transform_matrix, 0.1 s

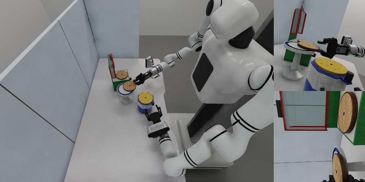R 390 -139 128, 80 60 -7, -5 -5 -100, 29. L 287 43 89, 22 -96 -19, -92 -27 28, 62. Camera 375 431 730, 0 -64 -77, -100 -1 0
right matrix: 0.601 -0.054 0.797 0.390 -0.799 -0.049 0.599 -0.139 0.007 -0.997 -0.072 0.128; gripper: 0.029
left matrix: 0.321 -0.922 0.216 0.287 -0.118 -0.265 -0.957 0.043 0.940 0.282 -0.194 0.089; gripper: 0.062

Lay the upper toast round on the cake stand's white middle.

right matrix: 0.599 -0.057 0.799 0.377 -0.801 -0.051 0.597 -0.150 0.007 -0.997 -0.076 0.128
